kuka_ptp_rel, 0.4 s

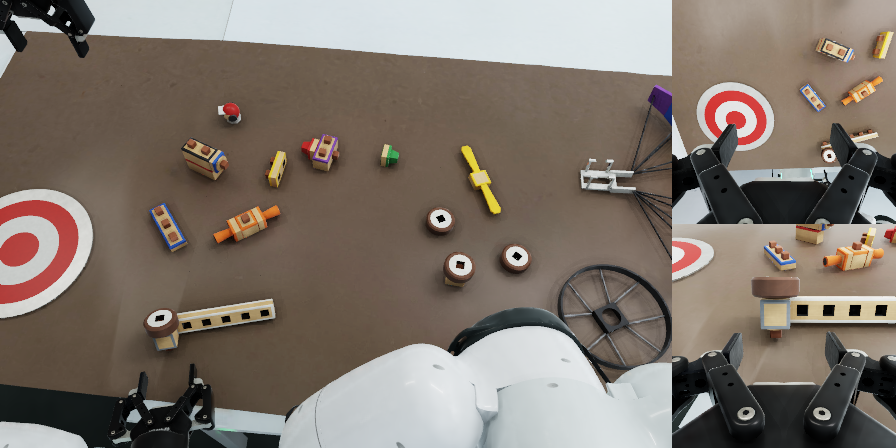R joints 60 46 40 -98 -101 93 132, 166 286 45, 90 24 -37, 26 -97 1, 72. L joints -3 -6 3 -98 0 91 7, 521 458 338, -3 0 -100, -5 -100 1, 88. Camera -7 8 859, 49 6 -87, 10 -99 -1

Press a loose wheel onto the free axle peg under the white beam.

R: PTP_REL {A1 -0.08, A2 0.13, A3 0.03, A4 0.12, A5 -0.05, A6 0.03, A7 -0.06}
R: GRIP(72.2)
